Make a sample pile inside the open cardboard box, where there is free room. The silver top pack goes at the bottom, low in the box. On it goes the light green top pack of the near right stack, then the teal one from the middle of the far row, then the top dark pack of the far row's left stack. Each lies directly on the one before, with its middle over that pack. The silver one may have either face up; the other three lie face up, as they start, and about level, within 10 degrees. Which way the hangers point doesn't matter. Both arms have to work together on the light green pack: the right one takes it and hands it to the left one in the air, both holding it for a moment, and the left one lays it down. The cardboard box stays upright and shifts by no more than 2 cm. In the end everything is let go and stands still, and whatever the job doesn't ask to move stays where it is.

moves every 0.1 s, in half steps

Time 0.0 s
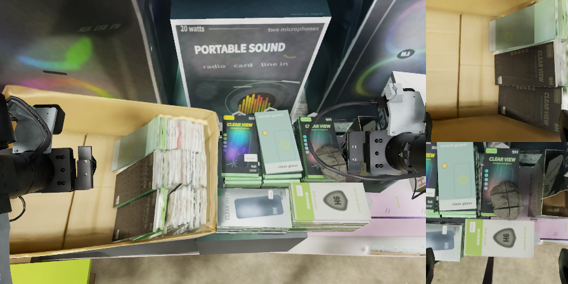C562 R574626311500588548600499503098 L436626302496588548600501506098

R506516496494508502500 L514510497496510502500
R512530495486518505500 L529520492494518504500
R519540493481530509500 L545526489491530507500
R523544492479542510500 L553522488493538512500
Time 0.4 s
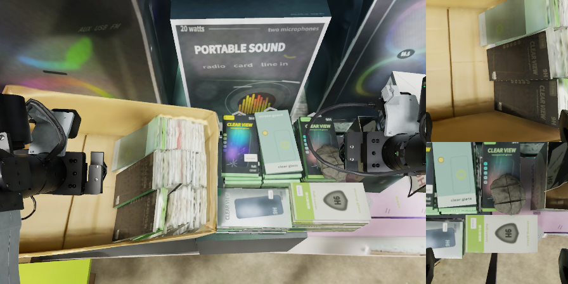C562 R575630311500591542600501497098 L441630301500590543600502495098

R527542490479548510500 L557514486495542512500
R529538492481552511500 L557512486495542512500
R531536492481554511500 L557516486495544512500
R531536492481554511500 L557520486493544512500
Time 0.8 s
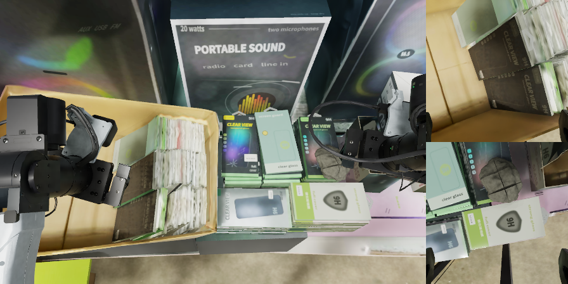C562 R578636310502595532597506476098 L451634300506592539596506472098

R531536492481554511500 L557522488493544512500
R531536492481554511500 L559522490491544511500
R529536492481554511500 L557524490491544511500
R529536492481554511500 L557528492489544511500
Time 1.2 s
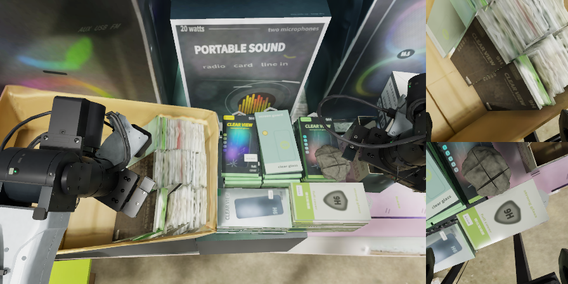C562 R581642310502598522588508454098 L461637299510594533586509450098

R527534492481554513500 L557528492489544511500
R525534492481552513500 L557526490489544511500
R523532494483552513500 L557522490491544509500
R518530497485552515500 L559518492493544510500
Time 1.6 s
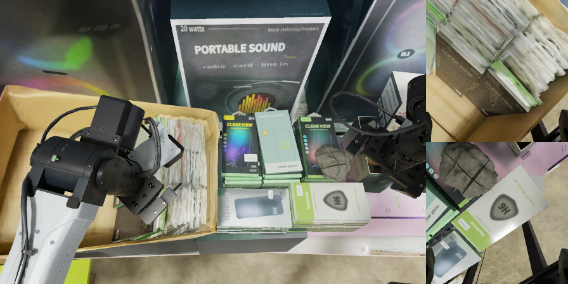C562 R584647310500599512575507434098 L471641298512596525571509431098

R518528499485552515500 L560510499497546508500
R516528499485552515500 L562500503499546508500
R518524503487552515500 L562500505499546508500
R520520506489552513500 L564500505502544506500
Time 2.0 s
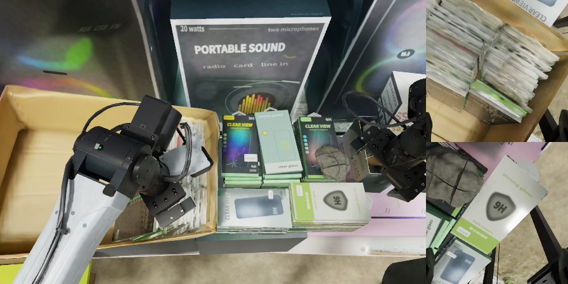C562 R587653309495600502557505418098 L481645298512598518552509415098

R521518508489550513500 L572506503499544508500
R521514510491550511500 L578510504499544508500
R517504509495538508500 L556502506502530506500
R514502507496534506500 L556504508504524506500
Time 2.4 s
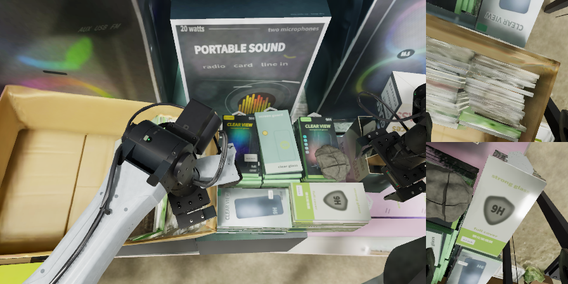C562 R590657309490599497540501408098 L492649297510599512533508406098

R514504507495532508500 L567502513508520505500
R517508509493534508500 L583508514508522507500
R519512507491536509500 L587514515505522508500
R517514507491538509500 L587514515505520510500
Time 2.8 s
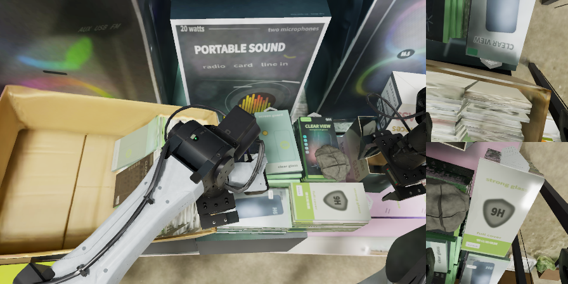C562 R592660310485599493526498404098 L504653298506599510519509402098

R518512505491536507500 L579512514505518508500
R514524503489536507500 L577514512505518508500
R514538501487536509500 L577516512505518508500
R512548499487536511500 L577518512505520510500
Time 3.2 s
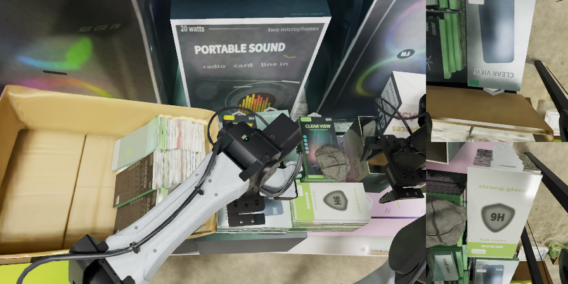C562 R593665309479597490512492401098 L517657299502599510507510401098

R508566495487530509500 L560538507503516508500
R504574494492522505500 L542556505504512506500
R501578492492516505500 L532568504502510506500
R501558492492514505500 L518564499499508508500
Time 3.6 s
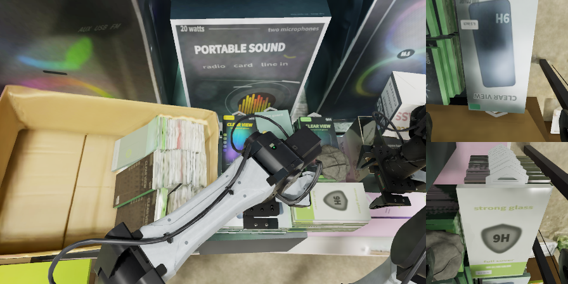C562 R594676309476596488504489401098 L524666300499599511500511401098

R503544492494512504500 L510574497497506508500
R502536496498510502500 L506578496
R502534494498508502500 L504584496
R502542494496508502500 L500572494
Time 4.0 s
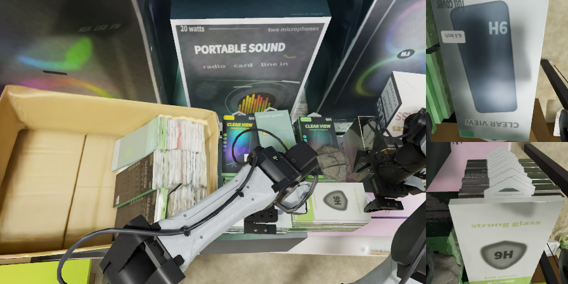C562 R594682309475596489503489401098 L525678300498599511499511401098

R502550494496506502500 L500558494
R503542492496506502500 L500536496
R501530492496506502500 L502534496
R502520494496506502500 L504538498
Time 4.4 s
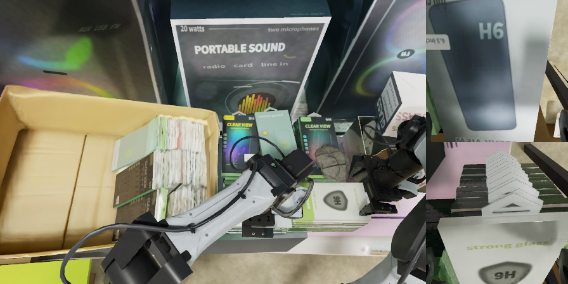C562 R594688309475596488503489401098 L525684299497599510499510401098

R502518494496506502500 L502540496
R504516496496506502500 L502534496
R506506498498504500500 L502528496
R508498503500504498500 L504526498
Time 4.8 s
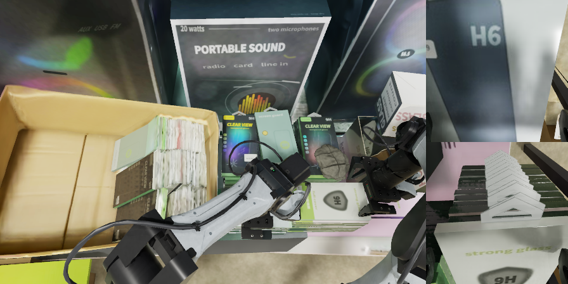C562 R594689309475596488503488401098 L525689299497599510499510401098

R508496505500502496500 L502524498
R510496505 L504514498500500500500
R508496507 L508502501
R508496507 L510496505500500496500
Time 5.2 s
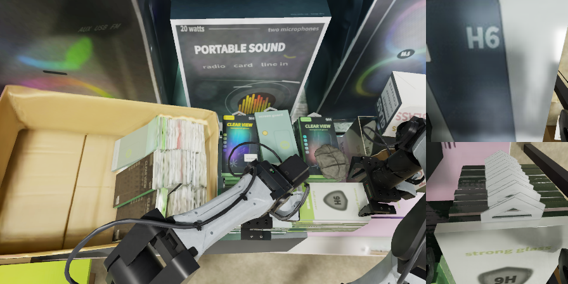C562 R594689309475596488503488401098 L525690299497599510499510401098

R508496507 L510496505
R508496507 L510496505
R508496507 L510496505
R508496507 L510496505
R508496507 L510496505
R508496505 L510496505
R506498502 L508496505
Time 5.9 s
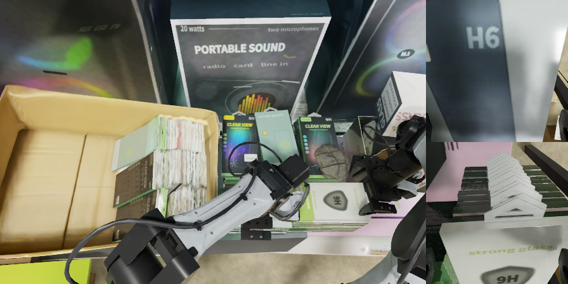C562 R594689309475596488502489401098 L525690299497599510499510401098

R504500500 L508496505
L508496505
L508496505
L508496505
L508496505
L508496505
L508496503
L506496502
L504498500
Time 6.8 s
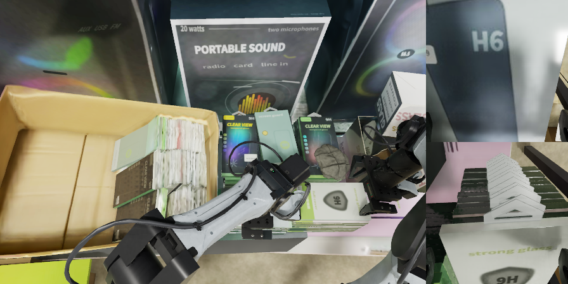C562 R594689309476596488502488401098 L525689299498599511499511401098

hold
hold
hold
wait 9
R501498490496504502500 L503500510500500496500
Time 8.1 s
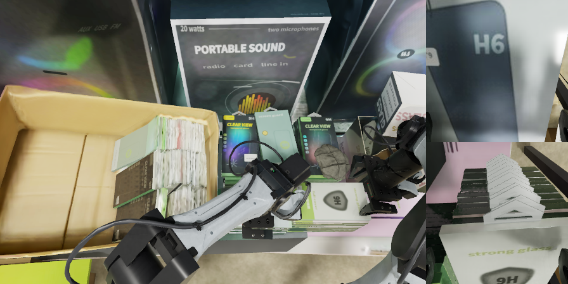C562 R594689309476596488501488401098 L526689299499599511499511401098

R504496480492506503500 L505500516500500494500
R503496482492506501500 L505500514500500494500
R501496482492504501500 L501500514500500494500
R499496482492504501500 L499500516
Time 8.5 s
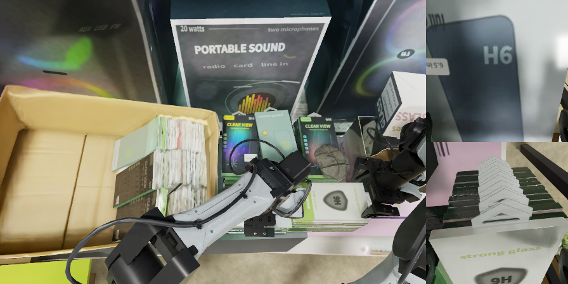C562 R595688307475596486499485401098 L527689301502599511499511401098

R500496478490504501500 L497500518500500494500
R502496476490504501500 L496500520
R502496480492504501500 L495500514
R501498490496502500500 L491500507
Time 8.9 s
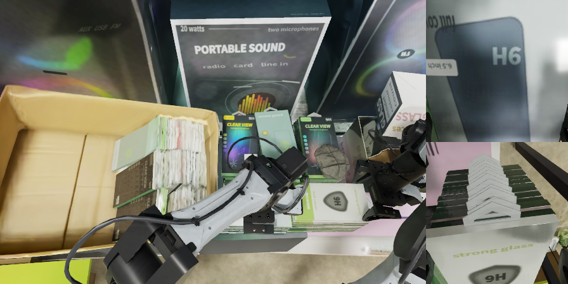C562 R595688305474595484498483402098 L528689302504599511499511401098

R498500500500500500500 L490500503502500504500
R496500500 L490500503
L490500503
L490500503
L490500503
L490500503
L490500503
L490500503
L490500501
L492500501
L492500503
L492500501
L492500503
L492500503
L492500501
L492500501
L492500503
L492500501
L492500501
L492500501
L492500501
L492500501
L494500502
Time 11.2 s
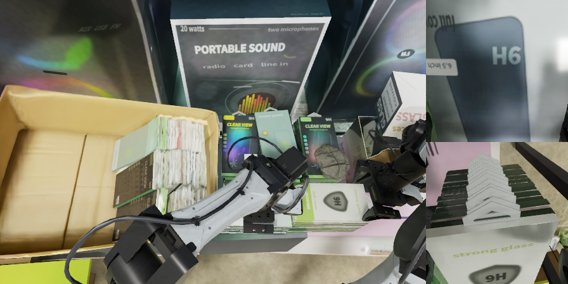C562 R595688305474595484497483402098 L527689303504599511498511401098

L494500502
L494500502
L494500502
L494500502
R498506494504496500500 L496498506498498502500
R497510490508494501500 L497496508494498500500
R495510490510496501500 L501498510492500499500
R494506494512498501500 L509500511492500497500
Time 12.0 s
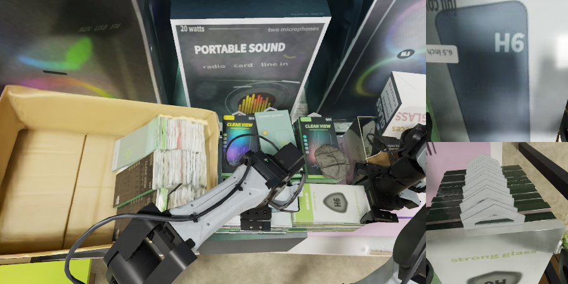C562 R594689304475596488497487401098 L525689304501599510499510401098

R494504496512500501500 L510504507490502497500
R494504494512502501500 L510504505490500497500
R494504494512504503500 L510504507490500497500
R492504493512504503500 L510504505490500497500
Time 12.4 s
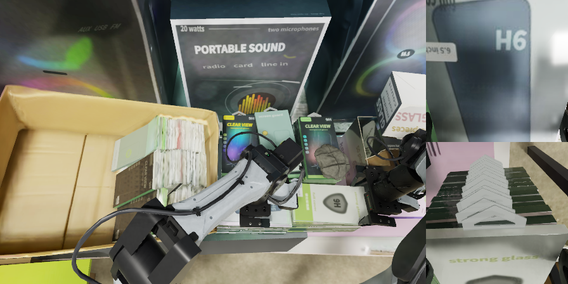C562 R594690303477597494496493400098 L524689305500600506499506400098

R492506495512504503500 L512504505490500495500
R492506493512506503500 L510504505490500495500
R496500498506502502500 L510506501492500497500
R500496502502500502500 L508508497
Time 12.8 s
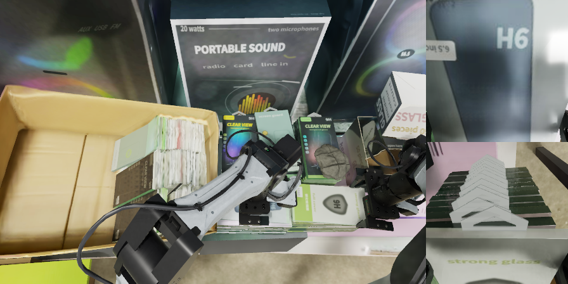C562 R593691302479598500494498400098 L524690305499600503499503400098

R502496506 L510508497
R502496506 L510506497
R502496506 L510506497
R502496506 L510506497
R502496506 L510506497
R502496506 L510506497
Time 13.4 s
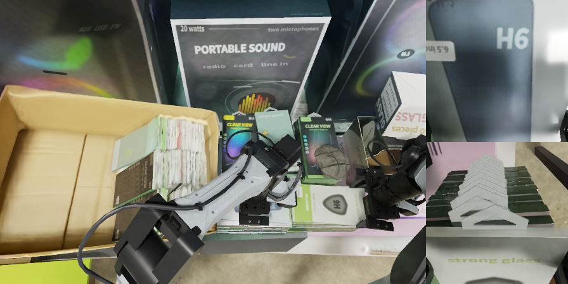C562 R593691302478598499494498400098 L524690305499600503499503400098

R502498506 L510506497
R502500504 L510506497
R502500504 L510506497
R502500504 L510506497
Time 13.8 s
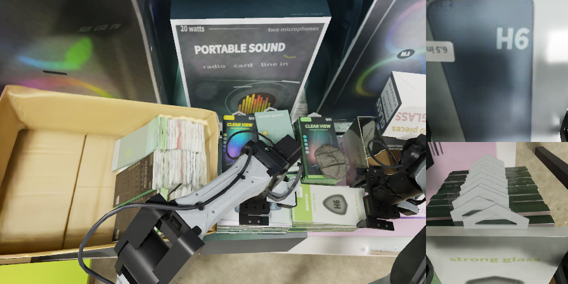C562 R593690302478598499494498400098 L524690305498600503499503400098

R502500504 L510504497
R502500504 L510500497
R502500504 L508498497
L506498496
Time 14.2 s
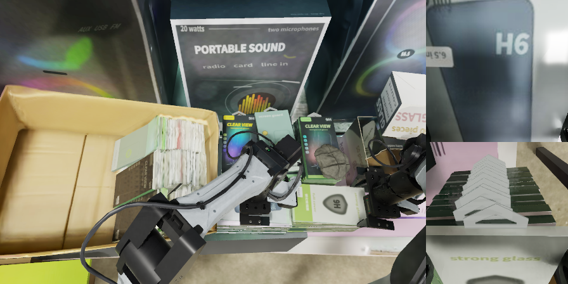C562 R593690303479598500494499400098 L525691305499600502499502400098

L504498498
L504498498
hold
hold
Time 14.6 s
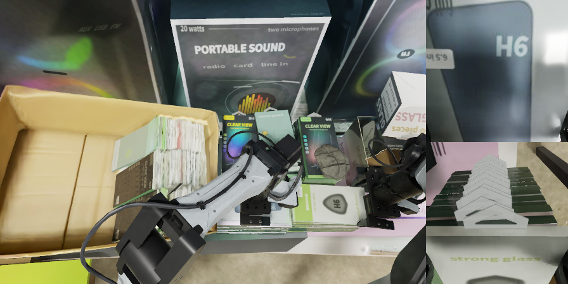C562 R593690303478598500494499400098 L525690305500600501499501400098

hold
hold
hold
L498500500502500500485
L496502500502500500485
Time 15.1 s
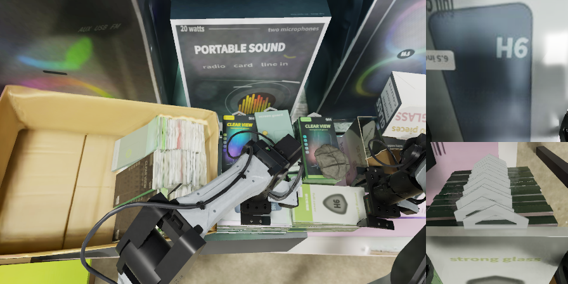C562 R593690303478598500495499400098 L525690305500600501499501400097

L494502498500500502487
L494502498500500502487
L500492498500500502487
L504482498
L522462498504500498490
L537446495508500495490
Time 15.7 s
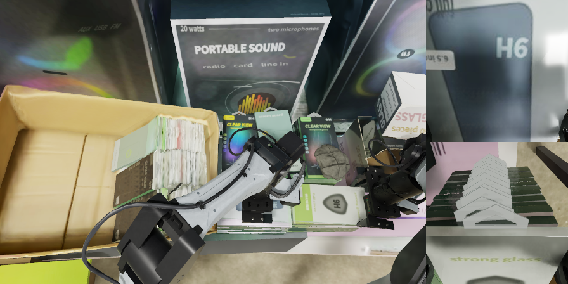C562 R593690303478598500495499400098 L527687306501600502499502400097

L547426492513500489490
L553414484515498485490
L549396484518498479490
L545376483520496475490
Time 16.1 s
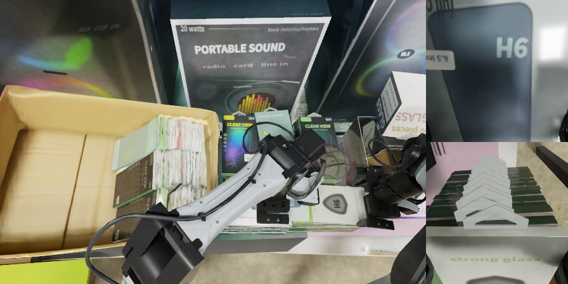C562 R593690303478598500495499400098 L535678304507600507497507400097

L527396488518496479490
L515418493513496483490
L502448494509496491490
L498466496506496494490
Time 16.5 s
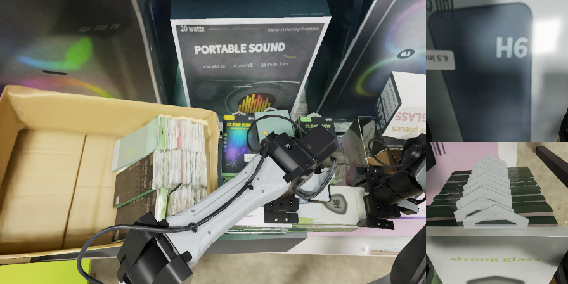C562 R593690303478598500495499400098 L538670303512599511499511401097

L498468496506496494490
L498468496506496494490
L496468494506496494490
L496468494504498494490
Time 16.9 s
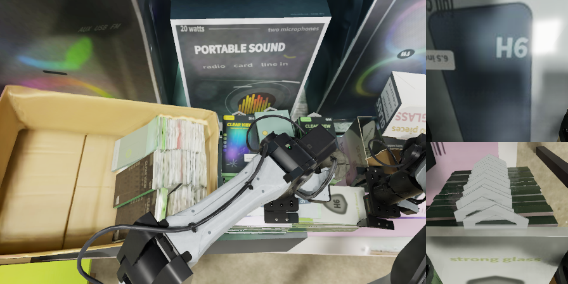C562 R593690303478598500495499400098 L538670303512599511499511401097

L496468494504498496490
L496468494506498494490
L498468496506498494490
L496468494504498496490
L496468494506498494490
L498468496506498494490
L496468494504498496490
L496468494506498494490
L498468496506498494490
L496470494504498496490
L496470494504498494490
L498468494506498494490
L496470494506498494490
L496470494504498494490
L496470494504498496490
L496470494504498494490
L498470494506498494490
R500500500500500500486 L494444496505490492490
R498500500500500500486 L492420499505480488490
R498500500500500500488 L485396507505466486490
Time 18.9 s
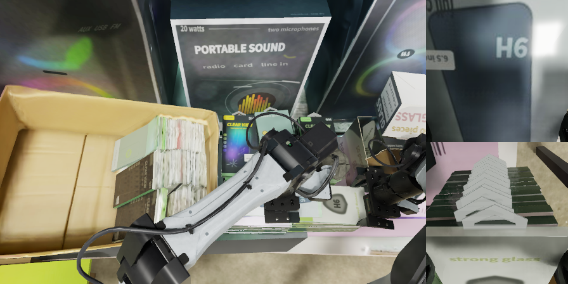C562 R593690303478598500495499400096 L537665303512599511503510401097

R498498500500500500488 L477390508503458484490
R498498500500500500488 L451406508501452488490
L429428511496448494490
L441446506498462496490
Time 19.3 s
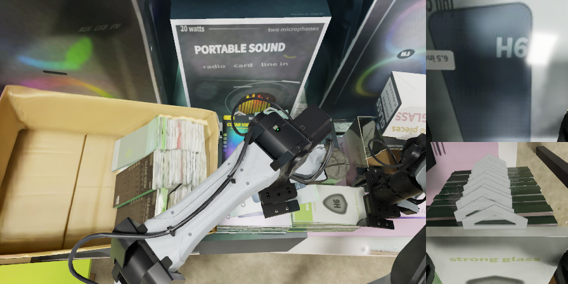C562 R593690303478598500495499400096 L530656304510599510524507403097

L440460503498466498490
L430470497496466502490
L424478492496468504490
L414482493496464504490
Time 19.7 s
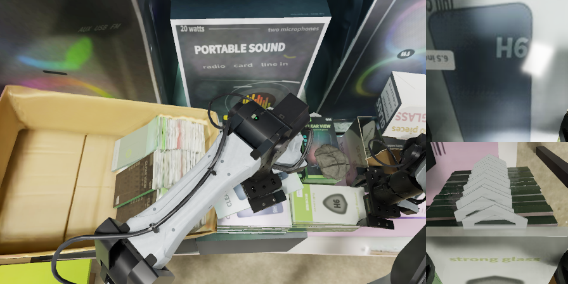C562 R593690303478598500495499400096 L521654305507599508539504408097

L408482493496462504490
L420480494496468502490
L418478496498466502490
L414482493496466502490
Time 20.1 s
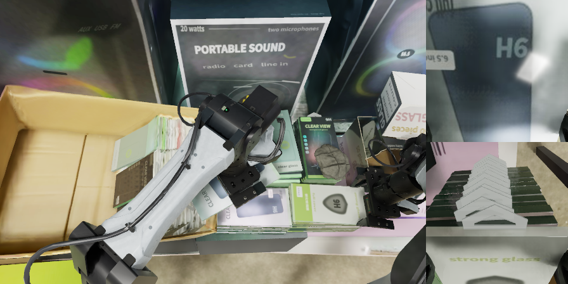C562 R593690303478598500495499400096 L509654306504600505554502416097

L423484490496468504490
L418484492498468504490
L414486493498466504490
L420486492498468504490
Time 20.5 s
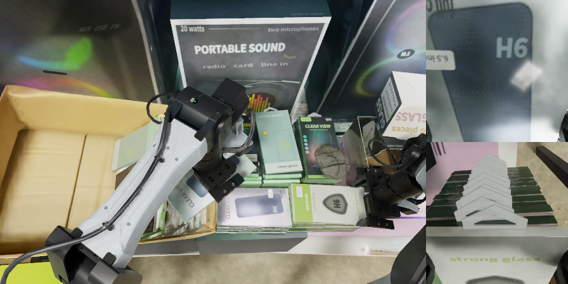C562 R593690303478598500495499400096 L497653308501600502567501426097

R502488502 L418486496500466502490
R506478506502500498490 L416488498502466502490
R507476509 L422488498502470502490
R507468511506500496490 L420488500504468502490
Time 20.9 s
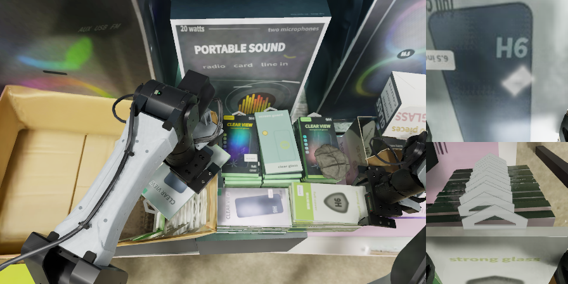C562 R594688303478597499495498400096 L485653310501600501578500438097

R504462506 L416490500504466502490
R504462506506500496490 L422492498504468502490
R497446508506500496490 L420490500502468502490
R491432507 L418488500500468502490
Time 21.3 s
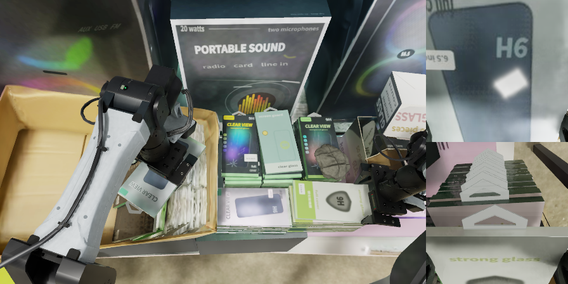C562 R593683302477597498494497400096 L473653312500600501588500452097

R491434509506500496490 L424488498500470504490
R483438515508496497490 L426486502504470502490
R469440514506492498490 L423484510506468502490
R467446514506492498490 L427484512508468503490
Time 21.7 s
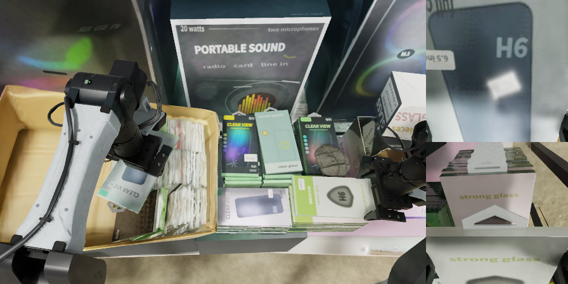C562 R590674303477597498497497400096 L460652314500600500595500467097

R456458521508488499490 L425482516510468503490
R444468524508484501490 L424484520512468503490
R440476522506484502490 L426486520510470503490
R438480521504484502490 L424492522510468503490
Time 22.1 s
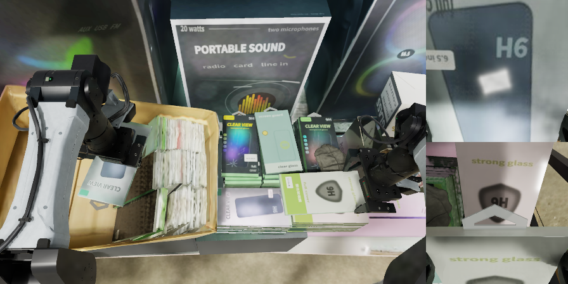C562 R582670306478597497507498400096 L449651316500600504599501483097

R436484521504484502490 L420496524510468503490
R442486520504484502490 L424498520508468503490
R440490520502484504490 L422496518506468502490
R436492519502482504490 L420496520506466504490
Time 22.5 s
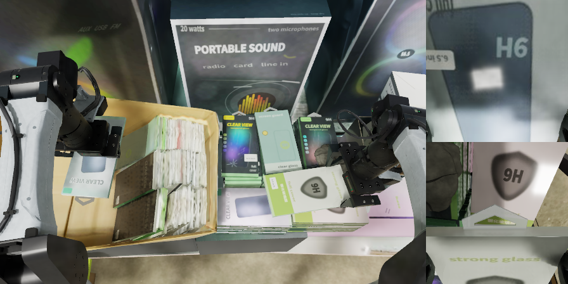C562 R573669309478597496517500402096 L436651320499600506600501500097

R440496520500484504490 L427496516506470504490
R438498519498484504490 L425498514506468504490
R436498521498482504490 L419496516508466505490
R441500518498484504490 L425494514508468505490
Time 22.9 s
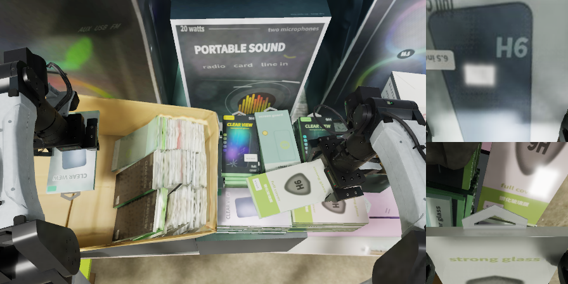C562 R563667312478597494528500404096 L424651322498600508599501516097

R465504509498490502490 L421500512506468504490
R488508503 L419504512504466502490
R500510500 L421506512502468502490
R500510500 L432530503498474502490
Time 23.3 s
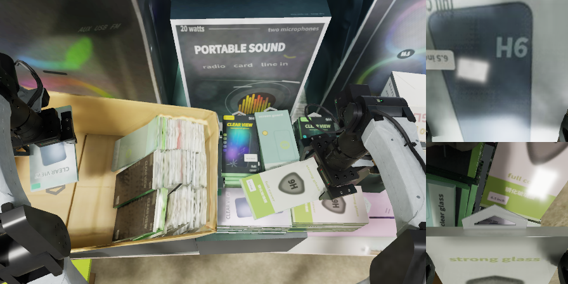C562 R560667312478597493531500405096 L411653325496599509595501532097

R500510500 L444550496492482499490
R498510500 L448564492488486497490
R498510500 L461564487486490497490
R498510500 L463572487484494497490
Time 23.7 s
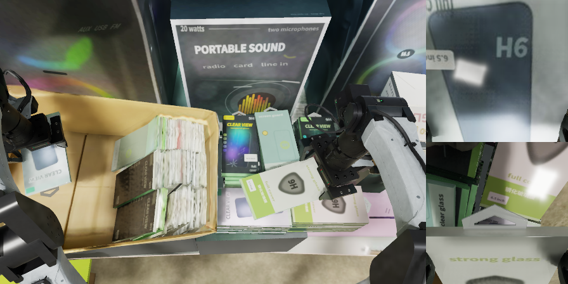C562 R560667312478597493531500405096 L403661325497600506592500538097

R500510498 L465574487486498497490
R500510498 L459584487484498495490
R498510498 L469566484484500495490
R498510498 L473568484488502497490
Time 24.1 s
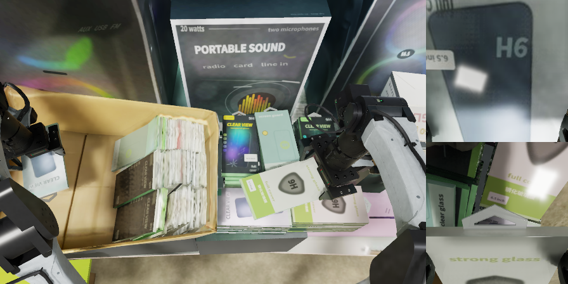C562 R560667312478597493531500405096 L398672325500600500592500540097

R498510498 L471570488492502499490
R500510498 L467580485492502499490
R500510498 L471594480490502497490
R498508498 L478600478490502497490
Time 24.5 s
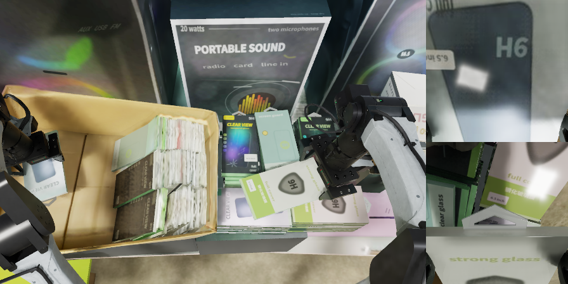C562 R560668312478597493531500405096 L392683325500600500592500540097

R498508498 L486594479492502497490
R498508498 L494590479492502499490
R500508498 L498586480492502499490
R500508498 L502574478492502499490
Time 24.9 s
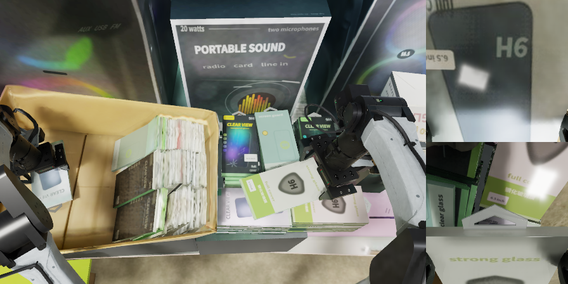C562 R560668312478597493531500405096 L390697325500600500592500540097

R498508498 L504564478492502499490
R498508498 L502546478492500499490
R498508498 L502536480494500500490
R500508498 L502526480494500500490
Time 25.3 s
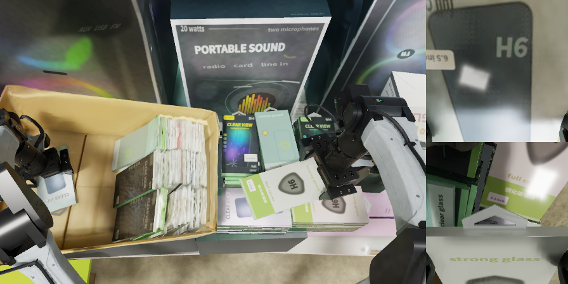C562 R560668312478597493531500405096 L390702325501600499592500539097

R500508498 L502520480494500500490
R498506498 L502518480494500500514
R498506498 L502518480494500500500
R498506498 L502518480494500500500
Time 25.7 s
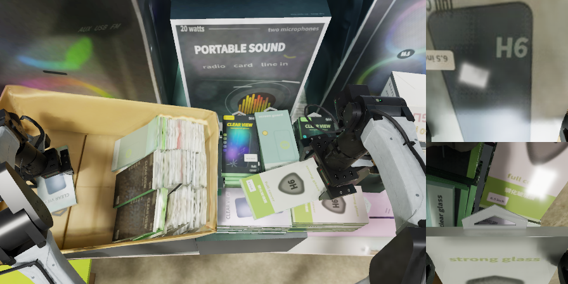C562 R560668312478597492531500405096 L390703325500600499592500539098

R500504498 L502516480494500500500
R500504496 L502516480494500500500
R498506498 L501512484494500500500
R498506498 L501508486
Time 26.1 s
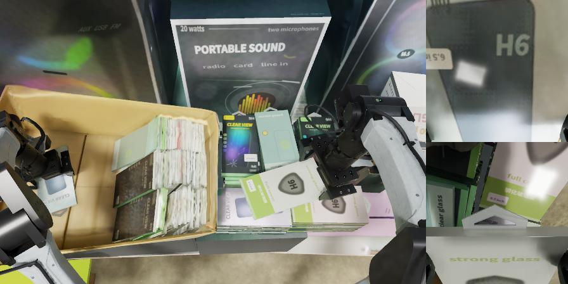C562 R560668312478597492531500405096 L391704324501600499592500539098

R498506498 L499492492
R498504498 L496476496498500502500
R500504496 L492456503502500504500
R500506498 L487438509506500506500
R500506498 L483438517507500509500
